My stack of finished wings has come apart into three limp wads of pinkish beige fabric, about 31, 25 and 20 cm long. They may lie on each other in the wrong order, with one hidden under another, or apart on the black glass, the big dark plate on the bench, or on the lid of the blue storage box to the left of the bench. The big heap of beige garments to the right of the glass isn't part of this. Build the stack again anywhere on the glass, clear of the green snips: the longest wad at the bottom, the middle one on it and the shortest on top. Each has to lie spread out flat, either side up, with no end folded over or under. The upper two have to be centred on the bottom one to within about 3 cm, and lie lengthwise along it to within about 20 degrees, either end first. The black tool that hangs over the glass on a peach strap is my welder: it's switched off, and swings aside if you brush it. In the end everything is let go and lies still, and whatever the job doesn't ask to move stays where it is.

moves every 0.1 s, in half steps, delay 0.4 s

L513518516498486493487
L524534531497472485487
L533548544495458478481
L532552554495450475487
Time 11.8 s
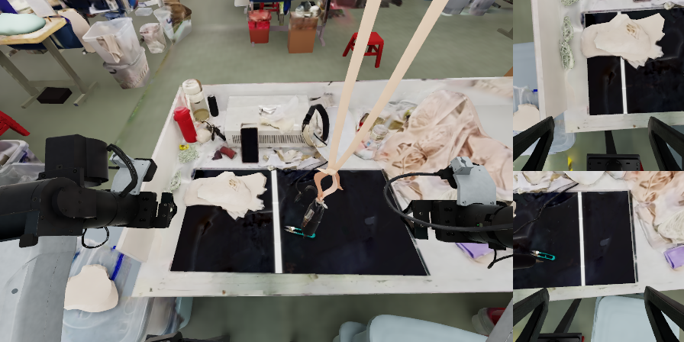C553 R583598295504587550600497496098 L435602303503589545600500494098

L532550561498444475480
L532548561498442475487
L532548561499442473481
L530548560499442473487
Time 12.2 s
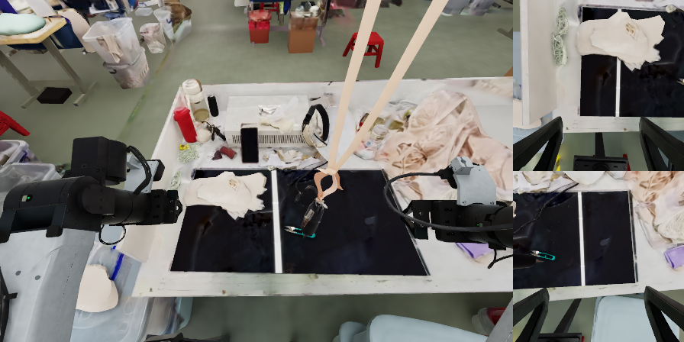C553 R583598295504587550600497496098 L440608306505591542600493505077

L530548560499440473480
L533548560498442475487
L533548560498442475493
L534550558497442476500
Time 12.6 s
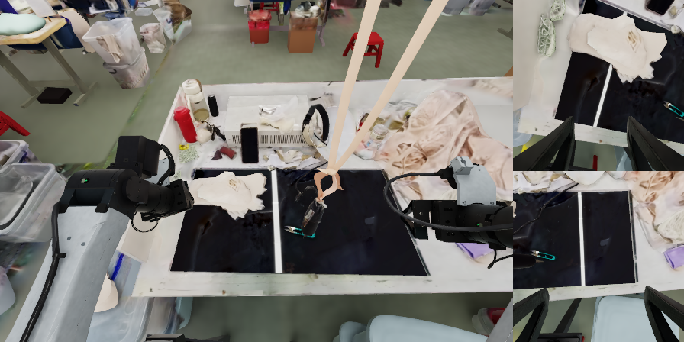C553 R583598295504587550600497496098 L446617314506592540594482529052

L533552557497440476500
L534554556495440478500
L532554554495440478500
L532554554495440478500
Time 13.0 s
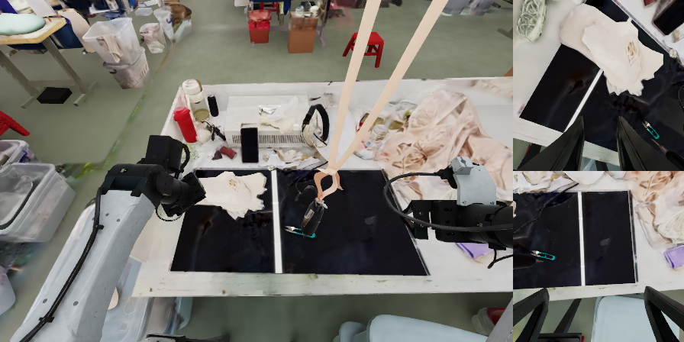C553 R583598295504587550600497496098 L451624321507592539583473550036

L529548552495444478500
L526540549497450482500
L522530542499458483500
L515510534502470489500
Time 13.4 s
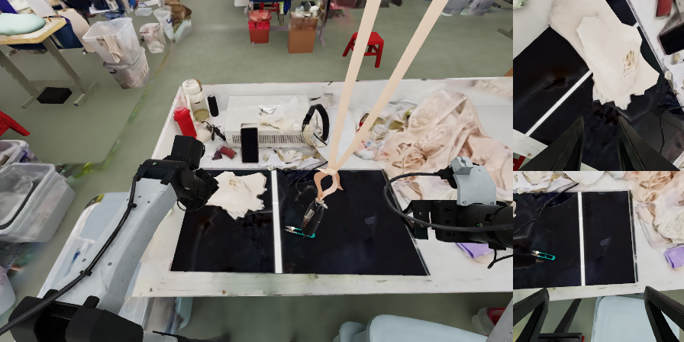C553 R583598295504587550600497496098 L457632329507593537563467570036

L512504529502474491500
L512502526502478491500
L513508525501480493500
L511512520500482494500
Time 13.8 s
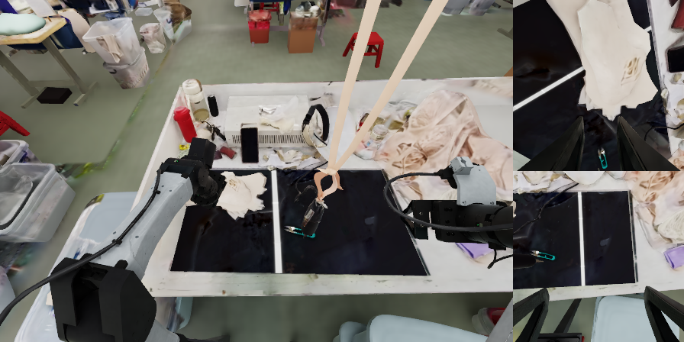C553 R583598295504587550600497496098 L462642335508594534540466585036

L511512520500484494500
L511508520500484494500
L511508520501486496500
L510506519500488497500
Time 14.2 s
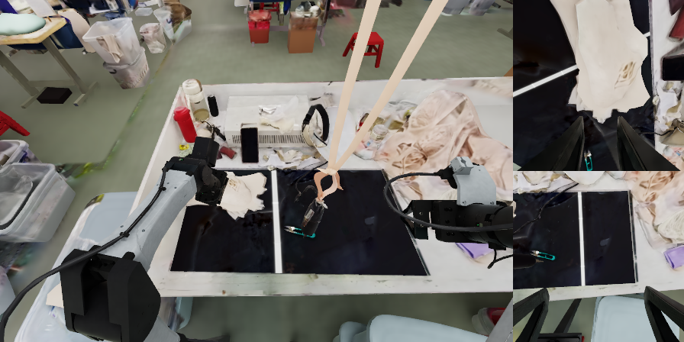C553 R583598295504587550600497496098 L463643338508593535530464589036

L507502514500492497500
L504500511500494500500
L502498507
L502498507
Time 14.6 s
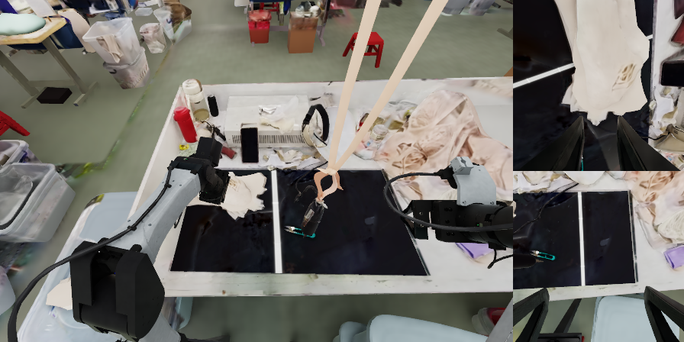C553 R583598295504587550600497496098 L465645340509593535523464590036

L502498507
L502498507
hold
hold
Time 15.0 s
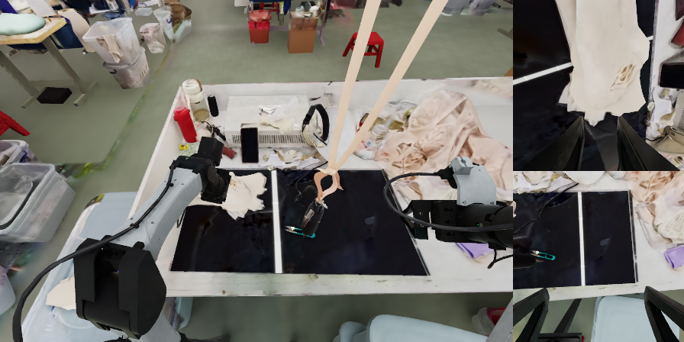C553 R583598295504587550600497496098 L465646341509593535520464591036

L497502497
L498502496
hold
hold
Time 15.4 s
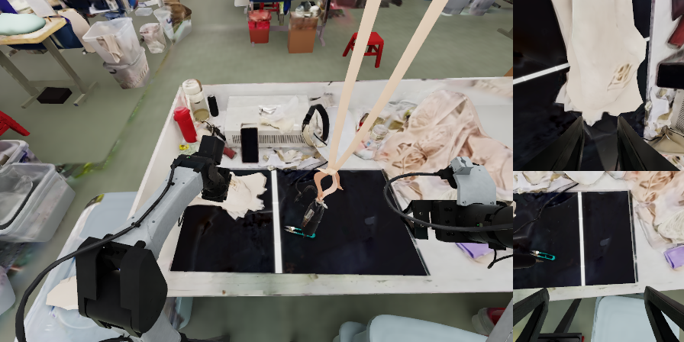C553 R583598295504587550600497496098 L466645342508593536520463591036

hold
L500532500
L502560504
L500578506
L501586508
L502574513
L504558517507500498500
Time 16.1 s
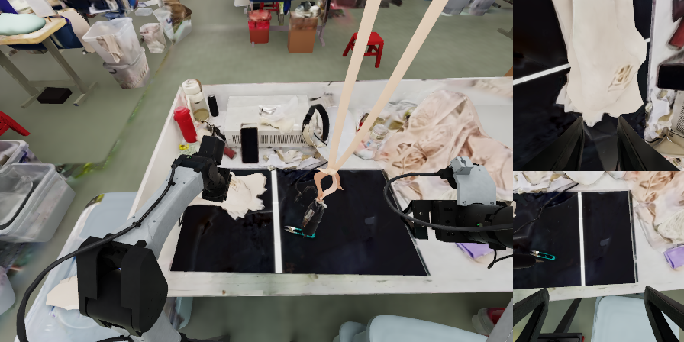C553 R583598295504587550600497496098 L465646342508593536520464591036

L503548515507500498500
L501540514
L502530510
L502528507
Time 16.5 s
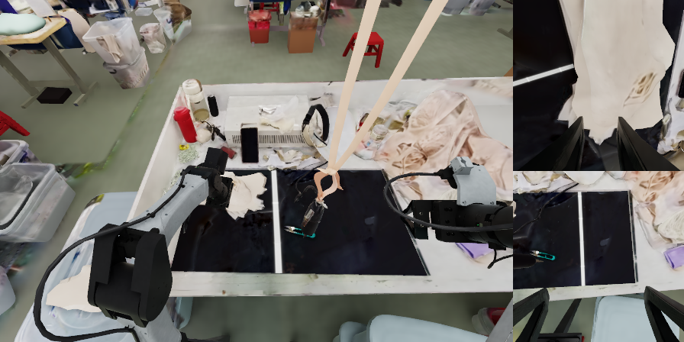C553 R583598295504587550600497496098 L465658341507594533520467592036

L500526506
L500528503
L500530500
L500530497
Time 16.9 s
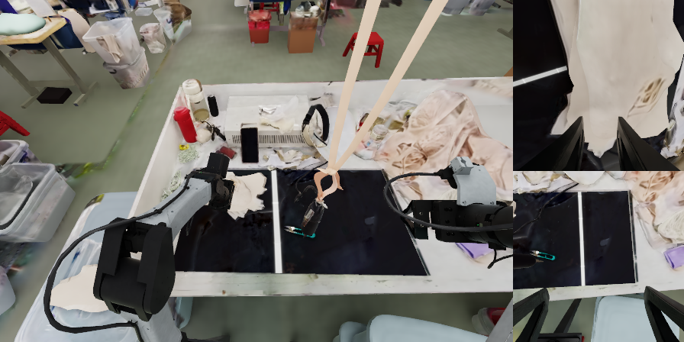C553 R583598295504587550600497496098 L466664343507594534520465591036

L498530499
L500524497
L500518497
L498514496500500500464
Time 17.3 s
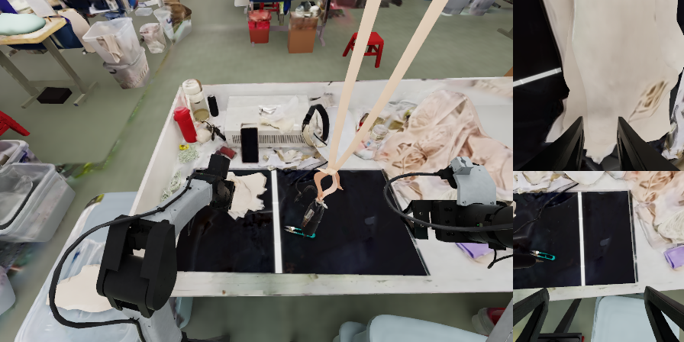C553 R583598295504587550600497496098 L466666344508593536520464591036

L498514496500500500464
L498514496498500499485
L498512496498500499491
L498510496498500499491
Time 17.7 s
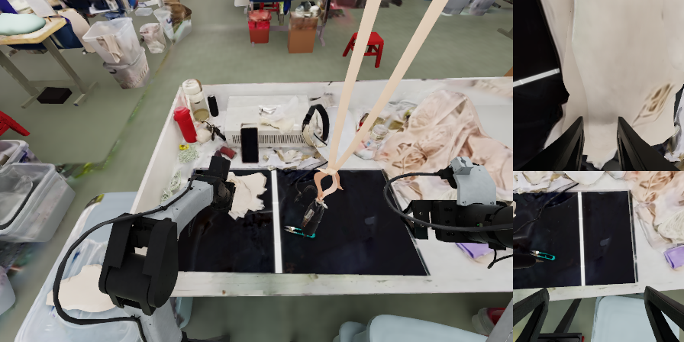C553 R583598295504587550600497496098 L466668345508593536520464591036

L498508496498500499491
L500504497
hold
hold
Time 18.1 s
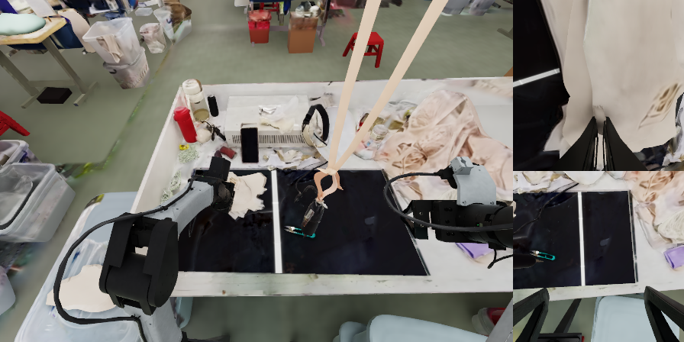C553 R583598295504587550600497496098 L466669344508593536520463591009

hold
L502456491
L502408483
L501364474
L500324476506498500491
L500356479508498499491
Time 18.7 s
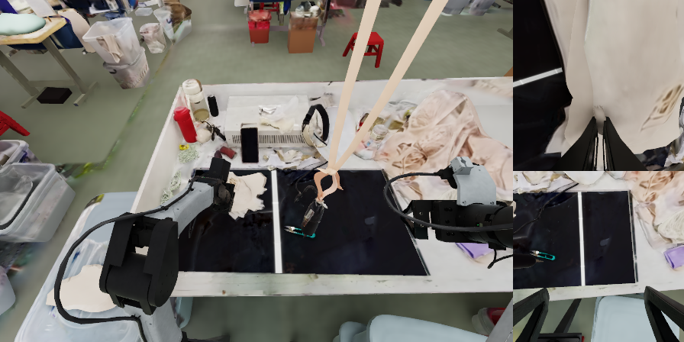C553 R583598295504587550600497496098 L466670344508593535520464591009

L498372459
L495384438
L495402420495498503492
L494414408
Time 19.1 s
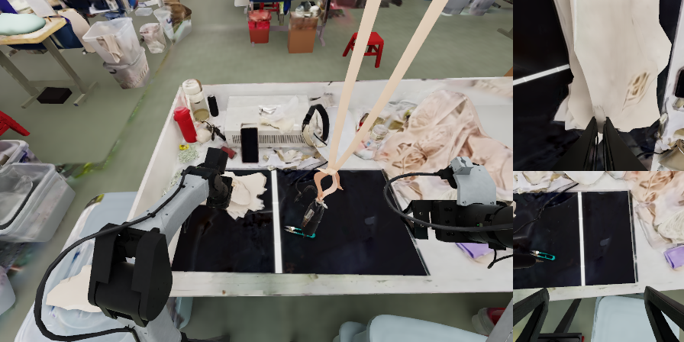C553 R583598295504587550600497496098 L466654343508593536519463591009

L493440401502496501492
L487484402
L483514412500494503492
L484524426502496504492
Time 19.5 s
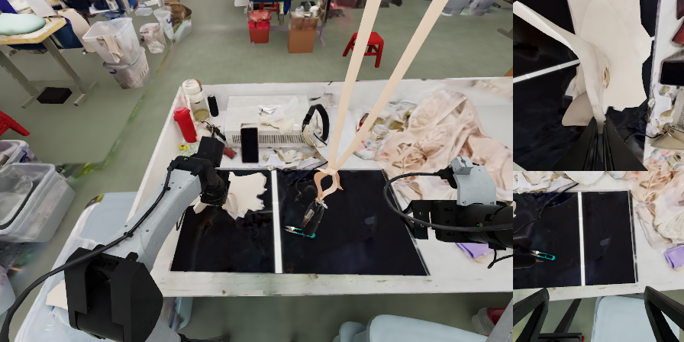C553 R583598295504587550600497496098 L466641336508593535519464591009

L487522441509496502492
L488520450514496502492
L490518457514496502492
L490524460513498500492
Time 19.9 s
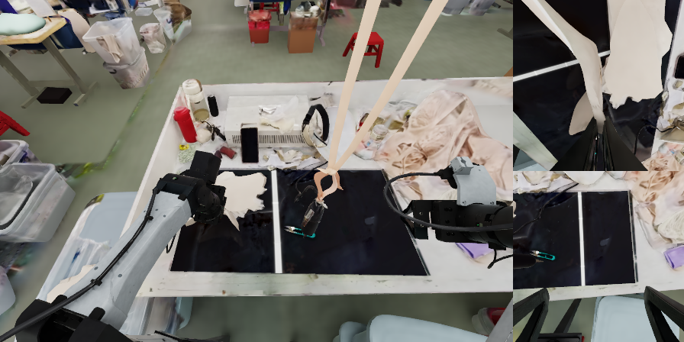C553 R583598295504587550600497496098 L465641319508595531518468593009

L490530465513498500492
L489526470513498500492
L491530474513498500492
L494530482516498500492
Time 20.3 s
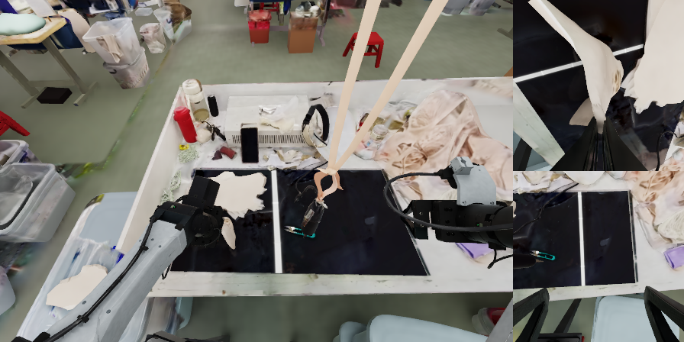C553 R583598295504587550600497496098 L463649308507595530517469594009

L495528485513498500492
L496524489513498500492
L497514497513498500492
L497510500513500500492
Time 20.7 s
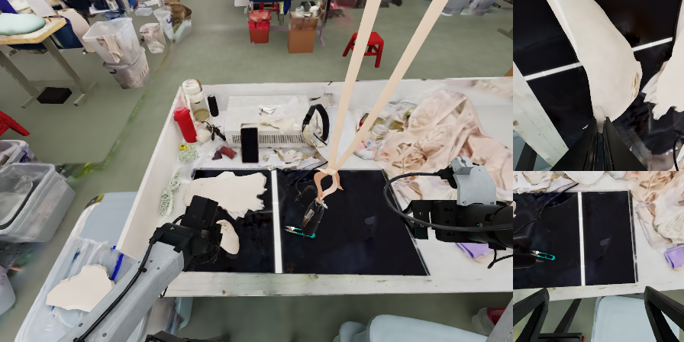C553 R583598295504587550600497496098 L461657300507595530517469594009

L497506500513500500492
L498496506513500500492
L499494504511500502492
L499494504510500501492
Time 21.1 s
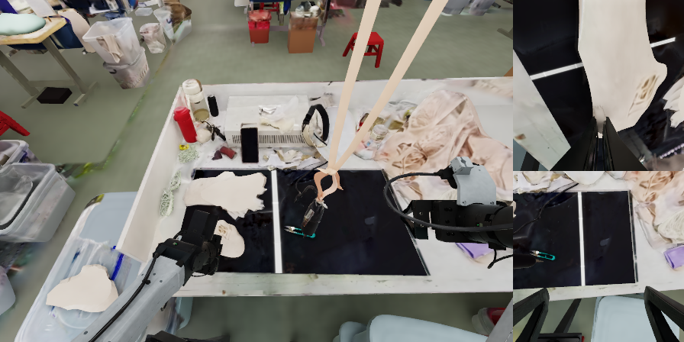C553 R583598295504587550600497496098 L461664296507595530517469594009

L497500500509500502492
L496502499509498502492
L496502499509498502492
L496496502509498502492
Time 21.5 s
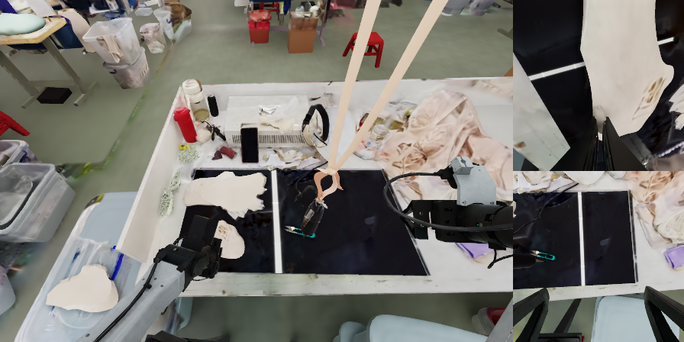C553 R583598295504587550600497496098 L461667295507594532517467593009

L496490505509498502492
L498486506507500501492
L498486506507500501492
L498486506507500501492
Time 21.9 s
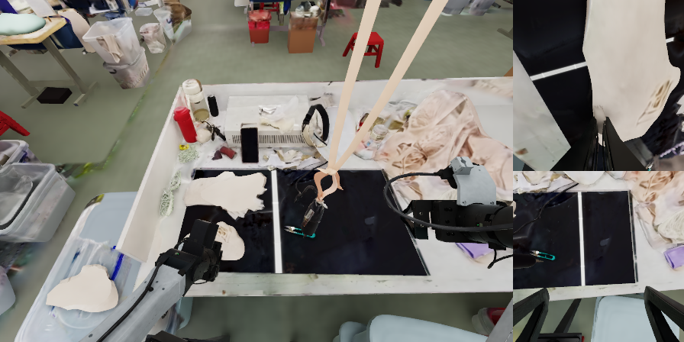C553 R583598295504587550600497496098 L460669294507594532517467593009

L498486506507500501492
L498488506507500501492
L497494503
hold
hold
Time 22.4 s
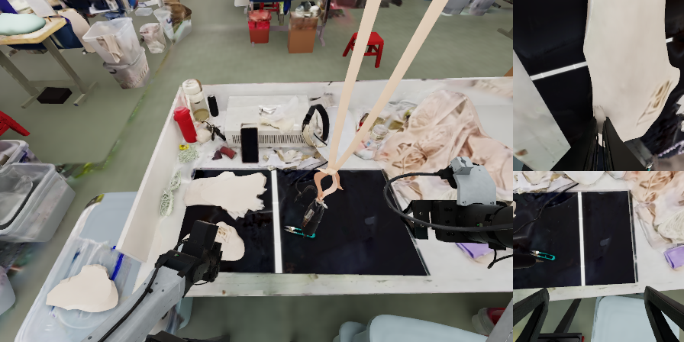C553 R583598295504587550600497496098 L460669294507594534516466592009

hold
hold
hold
L500500500500500500520
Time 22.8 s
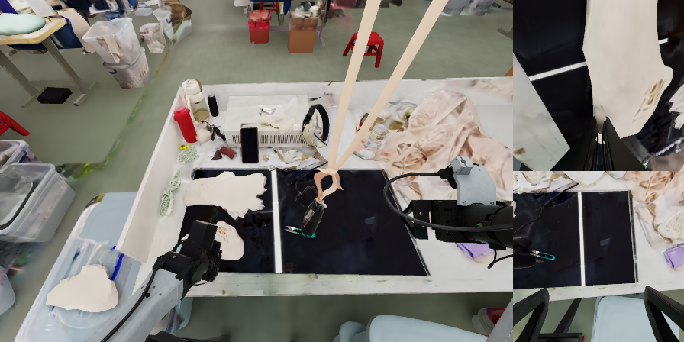C553 R583598295504587550600497496098 L460668294507593536516464592009

L500500500500500500520
L500500500500500500516
hold
hold
hold
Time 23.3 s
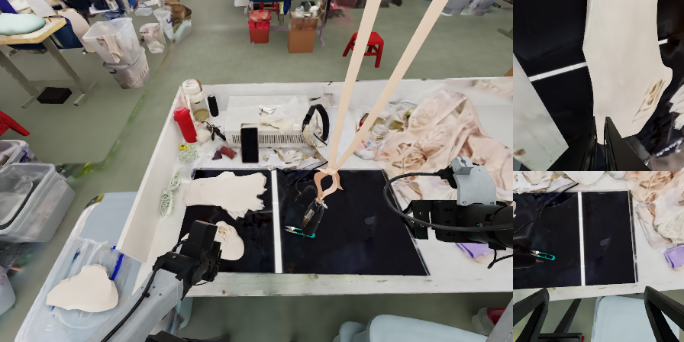C553 R583598295504587550600497496098 L460668294506593536516464592019

L499474492
L497448485
L479412482499498502508
L461388485497498500508
L427394474493498502505
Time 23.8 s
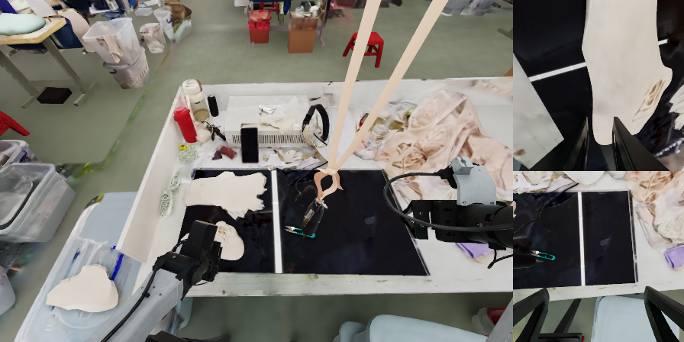C553 R583598295504587550600497496098 L460668294506593536516463592027

L403412459489498501500
L397428445484504500500
L402430445486510498500
L410426451489514498500
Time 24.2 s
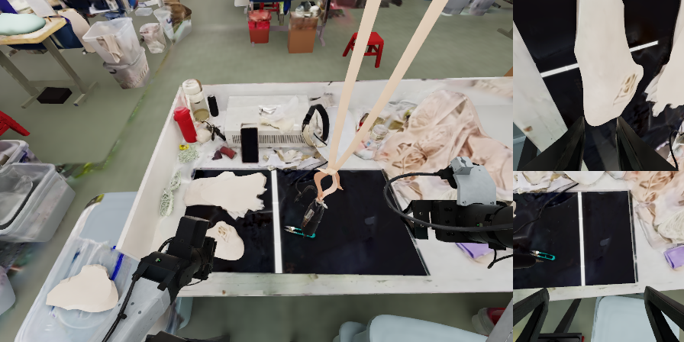C553 R583598295504587550600497496098 L456653295506591541514458590035

L414422455491518495500
L428438461492520493500
L436454466492520493500
L448466471494520492500
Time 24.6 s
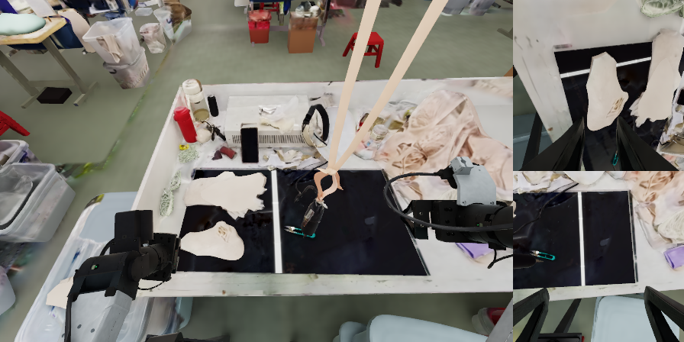C553 R583598295504587550600497496098 L435640290500592540506460592035

L472474481497518492500
L463478484501514493500
L453480484501512493500
L433478482502508494500
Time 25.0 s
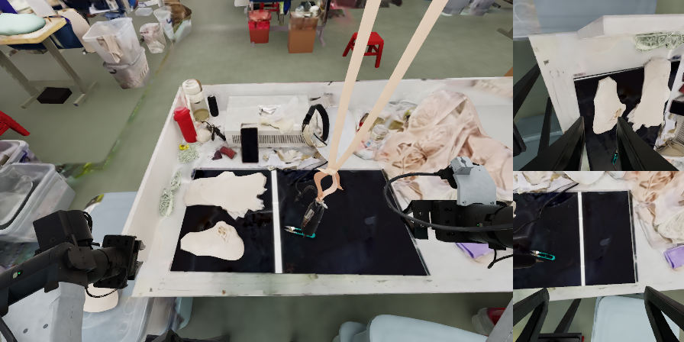C553 R583598295504587550600497496098 L419630285499593537506463593035

L453482491504510495500
L454486492504510495500
L448490490504510495500
L427490487505506494500
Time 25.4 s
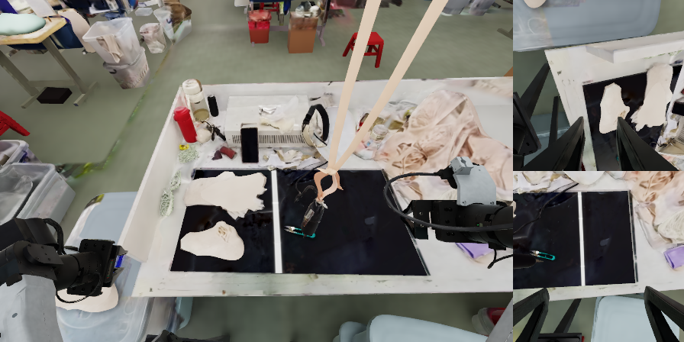C553 R583598295504587550600497496098 L409628281501594535507465593035

L447492491504506495500
L448496493507508495500
L444496491507508495500
L425500489507504495500
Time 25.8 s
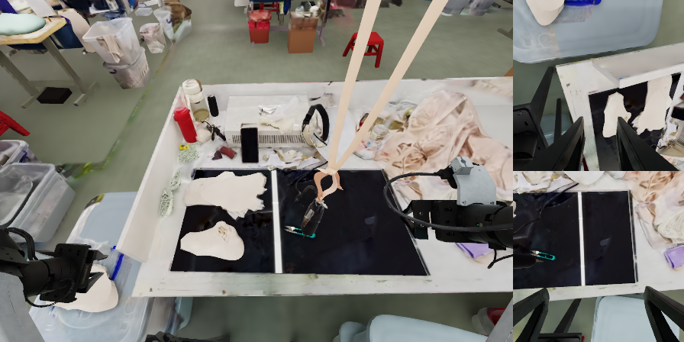C553 R583598295504587550600497496098 L399627278501594534507466594035

L443500493505504497500
L450512494505504497500
L446520493507504498500
L427530490508502499500
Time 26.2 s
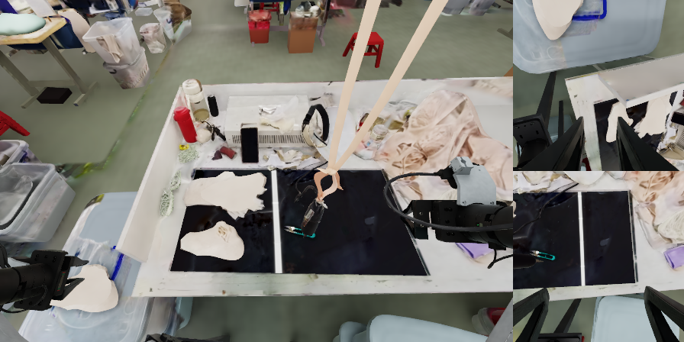C553 R583598295504587550600497496098 L388627275502594534507466594035

L440524496508502499500
L443530501510502501500
L445536503509502502500
L435552499509500502500
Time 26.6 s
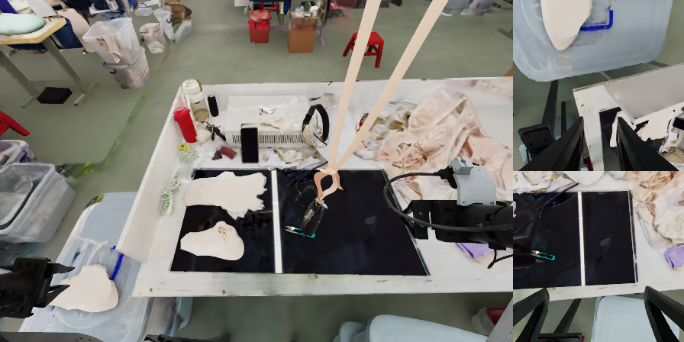C553 R583598295504587550600497496098 L380631271503594533506467594035

L448544500508500499500
L449550498508500499500
L449556498508500499500
L443570496508500499500
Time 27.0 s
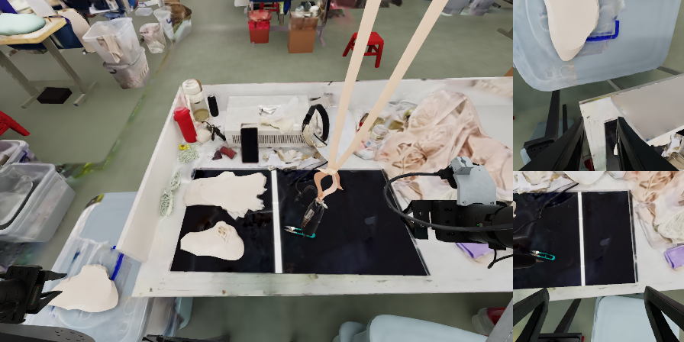C553 R583598295504587550600497496098 L372637269503594533505466594035

L459558499508500497500
L457558498507500498500
L454558498508500499500
L444570494508498499500
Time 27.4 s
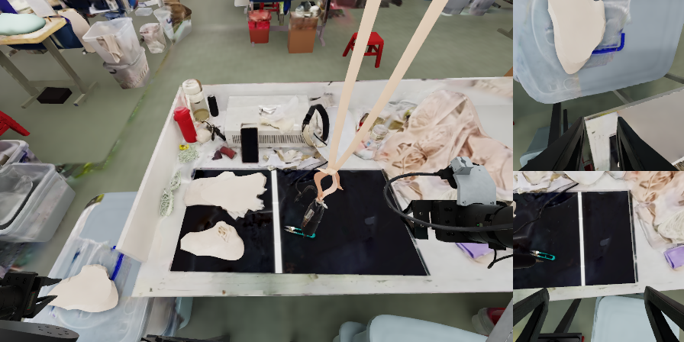C553 R583598295504587550600497496098 L364644268502594534505466594035

L456558496508498497500
L453556496508500499500
L448554500509500502500
L439558498509500502500
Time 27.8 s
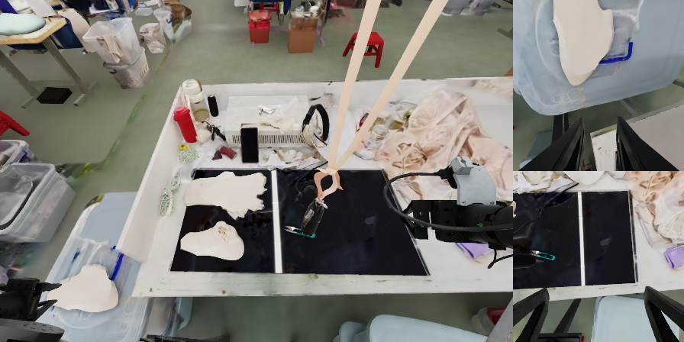C553 R583598295504587550600497496098 L358653266502594534505466594035

L448548500509498502500
L453542499508498499500
L460532500509500502500
L460532500509500502500
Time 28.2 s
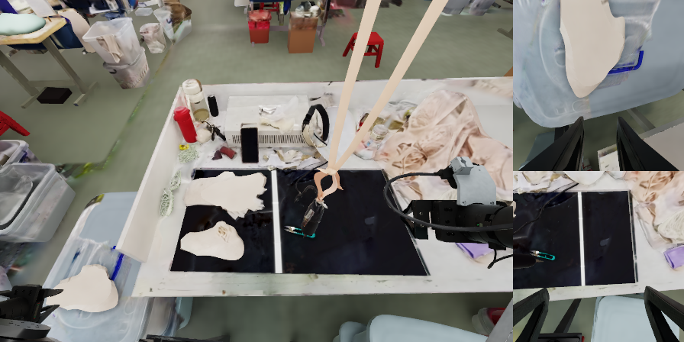C553 R583598295504587550600497496098 L351664264503594534503466594035

L469532500508500499500
L472528502507500498500
L476522503508500499500
L479518503508498499500
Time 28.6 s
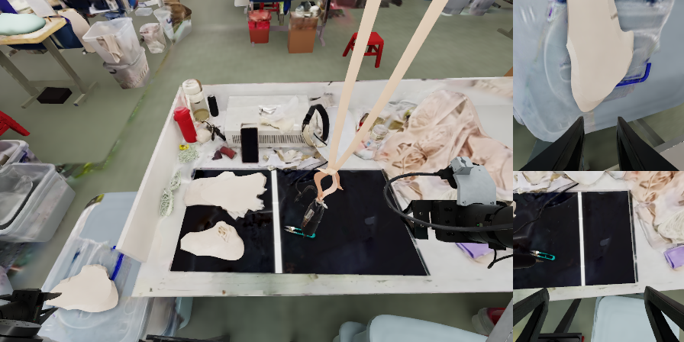C553 R583598295504587550600497496098 L346671263502594534502466594035

L482518503508498497500
L480520501508498497500
L482522503508498497500
L487518502508500497500
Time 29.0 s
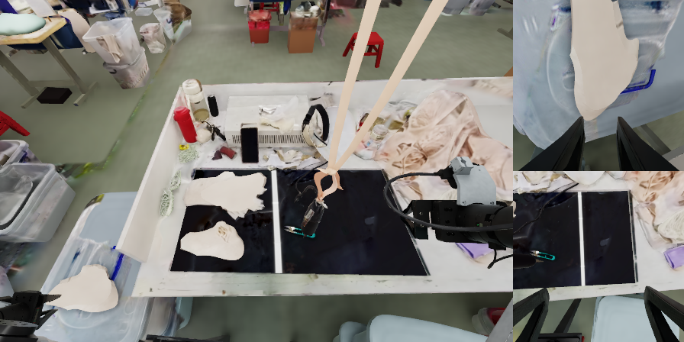C553 R583598295504587550600497496098 L342675262501594534503466594035

L490512505508500497500
L492508506508500497500
L493506505508500497500
L495506506508500497500
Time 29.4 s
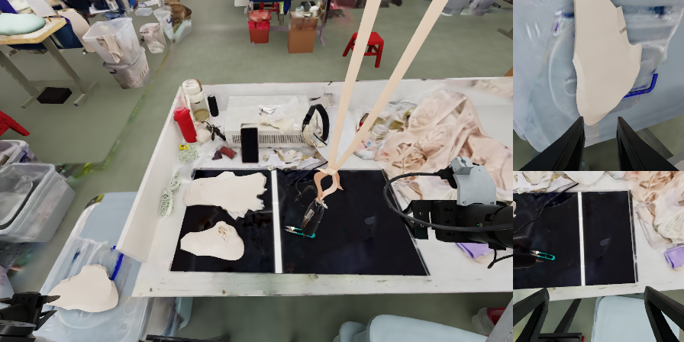C553 R583598295504587550600497496098 L340677261501594534502466594035

L496508505508500497500
L499508504507500495500
L500504503
hold
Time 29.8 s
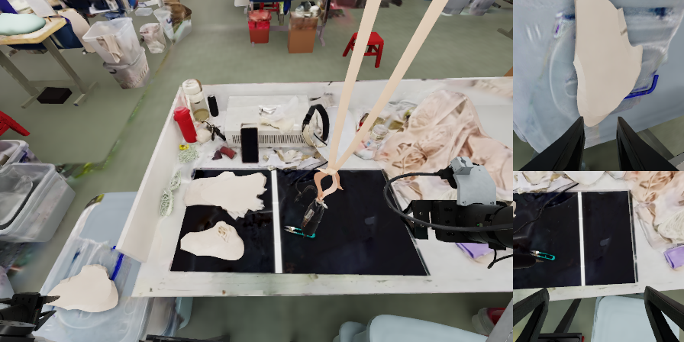C553 R583598295504587550600497496098 L339678262501594534502466594035

hold
L503498500
L504500498
hold
